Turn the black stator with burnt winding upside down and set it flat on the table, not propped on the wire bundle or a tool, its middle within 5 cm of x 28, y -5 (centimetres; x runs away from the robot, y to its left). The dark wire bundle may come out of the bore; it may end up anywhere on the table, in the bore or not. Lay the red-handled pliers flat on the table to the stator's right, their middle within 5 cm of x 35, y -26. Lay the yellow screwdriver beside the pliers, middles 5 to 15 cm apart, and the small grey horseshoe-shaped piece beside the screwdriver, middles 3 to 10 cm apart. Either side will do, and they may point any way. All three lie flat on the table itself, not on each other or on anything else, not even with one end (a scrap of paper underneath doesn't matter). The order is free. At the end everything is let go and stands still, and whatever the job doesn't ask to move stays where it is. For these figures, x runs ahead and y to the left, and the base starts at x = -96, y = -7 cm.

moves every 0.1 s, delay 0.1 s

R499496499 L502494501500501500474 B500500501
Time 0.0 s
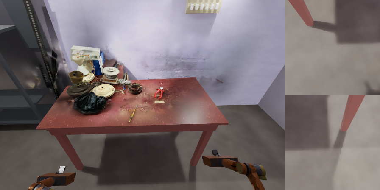C538 R607717360501581559600500498084e610654232 L381728345500583555600501500084e377652221 E500538

R496491500499500500500 L508490498499502499474
R495484499498501501500 L513478499499504499492
R494478498497502501500 L516470500499506499500
R492471497495503501500 L521460502499509499500e479496505
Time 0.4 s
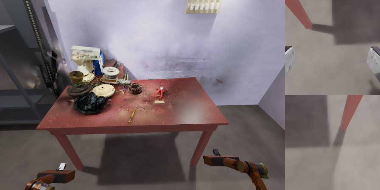C538 R607713358502582557600500497084e609654233 L384720346502583556600501495060e375652222 E500538

R491466496494503501500 L523454503499511499500e475496510
R489462496493504502500 L523452504499513500500
R488460495492505502500 L523453503499514500500
R485460496491505502500 L525454503499515499500
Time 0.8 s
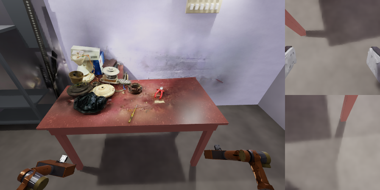C538 R604699356503588547600501491084e605654239 L393700348511584553597501478059e366650227 E500538

R483462496491505502500 L526456504499515499500
R480462497490506502500 L530457504500516499500
R478464496490506502500 L532459503500516499500
R475465497490505503500 L535462502499516500500
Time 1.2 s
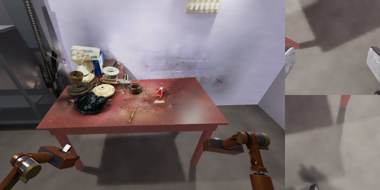C538 R598684353504594533598502481084e598652253 L404681350524583550590501456059e358649240 E500538

R474467497490505503500 L537465503499517500500
R471469497491506502500 L541467503499518499500
R469471497491505502500 L541470502499517499500
R466472497490505502500 L545472501499517499500
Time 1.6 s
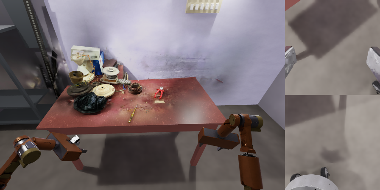C538 R588671351503598518596502472084e589648269 L420665352536584542576500434059e358646257 E500538

R465473497491505502500 L547474501500517500500
R465477497493504502500 L549477500500517500500
R466480497494503502500e484486521 L551480499499517499500
R471483498495502502500e490489517 L553482499499517499500
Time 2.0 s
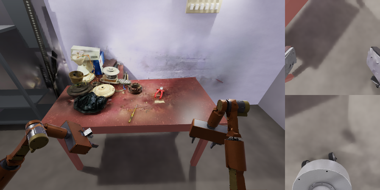C538 R574662349501600505593500464084e580642280 L440654352545583532557501418059e364643275 E500538

R477486499497501501500 L553483499499516500500
R484490499 L554483499499515500500
R488492499499500500500 L555482499499515499500
R493495499 L555482499499514499500
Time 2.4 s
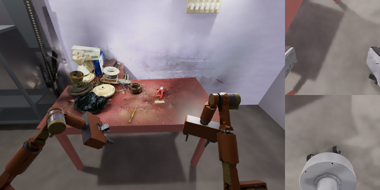C538 R566657349500600501593500462084e576638284 L461646352551583521537501407059e377638291 E500538

R496498500e507499505 L556482498499513500500
R498499500e510501505 L548485498499510500500
L542486498499508499500
R499498501 L530491497499506500500
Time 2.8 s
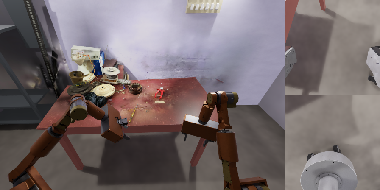C538 R564656348500600500593500462084e578638286 L482639353554583513521501402059e392632303 E500538

R498498500 L520495496499504500500
L510498497
L504501497
L502502496
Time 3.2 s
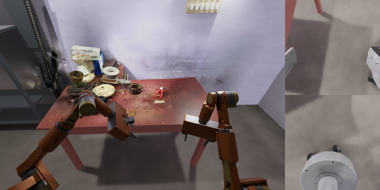C538 R565656348500600500593500462084e578638286 L488637353554583510517501401059e397630306 E500538

L502502496
L502502497
L502502496
L501501497
hold
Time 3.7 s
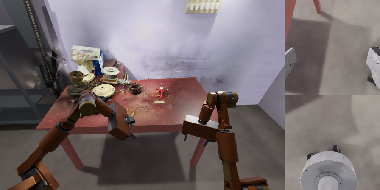C538 R564656348500600500593500462084e578638286 L489637352555583510516500401059e397630306 E500538

hold
B505501500
B510502500
B514503500
B518503500
B518504500
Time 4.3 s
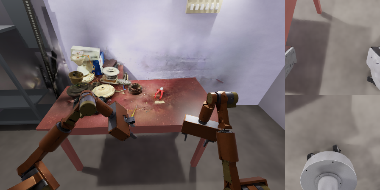C538 R564656349500600500593500462084e578638286 L489637353555583509516500401059e397630306 E500538

B519504500
B519504500
B519504500
B519504500
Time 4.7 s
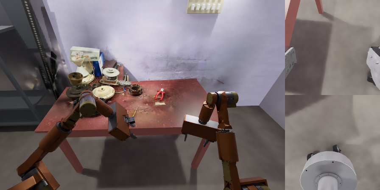C538 R565658353500600500594500465084e580640291 L489639355554583511519500402059e399631306 E500538

B518504500
B518504500
B518504500
B519504500
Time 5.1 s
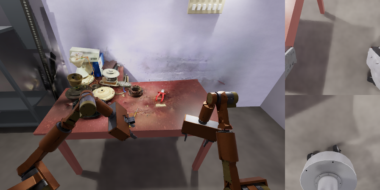C537 R566651355500600500593500463084e580633293 L491632358555583510517500401059e399625312 E500538

B519504500
B519504500
B519504500
B518504500
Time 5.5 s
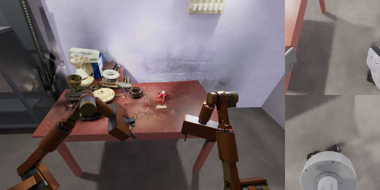C538 R566654354500600500593500465084e580636291 L490635356554583510518500402059e400627307 E500538

B518504500
B518504500
B519504500
B519504500
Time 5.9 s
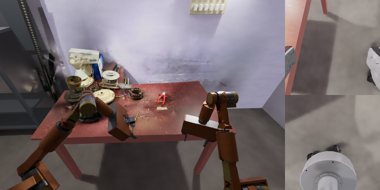C538 R566655352500600500593500464084e581636290 L491635355554583510518500402059e400628306 E500538

B519504500
B519504500
B518504500
B518505500
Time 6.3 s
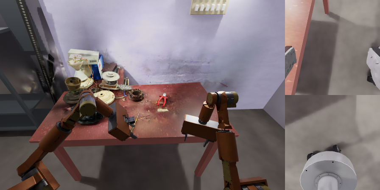C537 R565655351500600500594500465084e580637289 L490636353554583511519500402059e399629305 E500538

B518505500
B519504500
B519504500
B519504500
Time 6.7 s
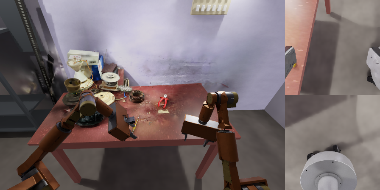C538 R565656349500600500593500463084e579638287 L489637352555583510517500401059e398629305 E500538

B519504500
B518504500
B518504500
B518504500
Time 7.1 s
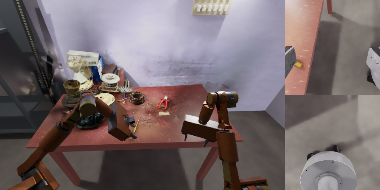C538 R571659350500600500593500464084e586640288 L496639352554583510518500402059e405632304 E500538

B519504500
B519504500
B519504500
B519504500
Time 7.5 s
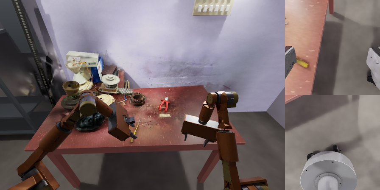C538 R564655352500600500593500464084e578637290 L488636355554583510518500402059e397628306 E500538

B518504500
B518504500
B518504500
B519504500
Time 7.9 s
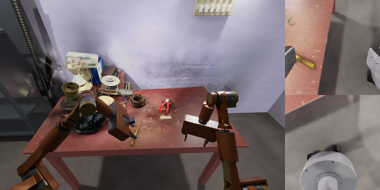C537 R563653353500600500593500464084e577635291 L487634356554583510517500402059e396627309 E500538

B519504500
B519504500
B519504500
B518505500
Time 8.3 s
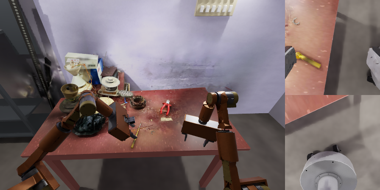C538 R564654351500600500593500464084e578636289 L488635353554583510518500402059e398627304 E500538

B518505500
B518504500
B519504500
B519504500
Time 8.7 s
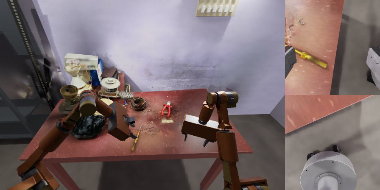C537 R566655351500600500593500464084e581637289 L491636354554583510518500402059e400629305 E500538

B519504500
B519504500
B519504500
B518504500
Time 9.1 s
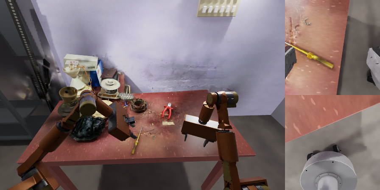C538 R567655349500600500593500464084e581636287 L492635352554583510518500402059e401628303 E500538

B518504500
B518504500
B519504500
B519504500
